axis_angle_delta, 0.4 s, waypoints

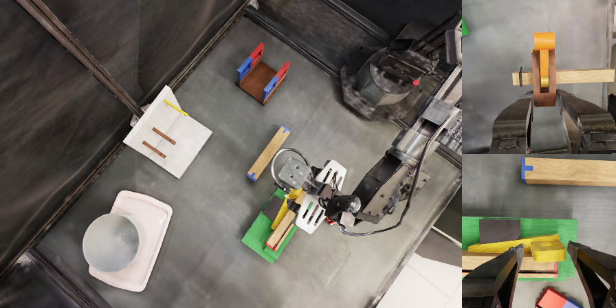R 5 -93 79, 35 5 -94, 12 -99 -1, 48. L -180 154 126, 0 -6 -100, -99 15 -1, 24. Camera 97 35 766, 12 -14 -98, -77 -64 0

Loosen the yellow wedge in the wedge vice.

right position: 0.0 -0.2 0.0; rotation: 0.24 -0.01 -0.97 0.4; gripper: 0.0
left position: 0.0 0.0 0.0; rotation: 0.52 0.76 -0.39 0.2; gripper: 0.0
